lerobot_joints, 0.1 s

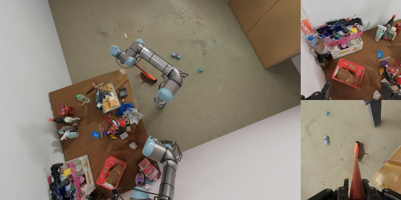R joints 57 -95 89 -85 -110 -4, 404 -518 1162, -16 -29 -94, 46 83 -33, 28. L joints -24 -91 -29 -138 65 -116, 370 529 1496, 46 0 -89, 1 -100 0, 88. Camera 162 122 2456, 1 -19 -98, -100 -5 0
{"right_j1.pos": 56.6, "right_j2.pos": -95.3, "right_j3.pos": 89.2, "right_j4.pos": -85.1, "right_j5.pos": -109.5, "right_j6.pos": -4.3, "right_grip.pos": 32, "left_j1.pos": -23.6, "left_j2.pos": -90.9, "left_j3.pos": -29.3, "left_j4.pos": -137.8, "left_j5.pos": 64.6, "left_j6.pos": -116.4, "left_grip.pos": 100}

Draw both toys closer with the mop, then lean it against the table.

{"right_j1.pos": 38.7, "right_j2.pos": -101.6, "right_j3.pos": 88.9, "right_j4.pos": -84.4, "right_j5.pos": -105.8, "right_j6.pos": -24.9, "right_grip.pos": 0, "left_j1.pos": -23.6, "left_j2.pos": -90.9, "left_j3.pos": -29.3, "left_j4.pos": -137.8, "left_j5.pos": 64.6, "left_j6.pos": -116.4, "left_grip.pos": 100}
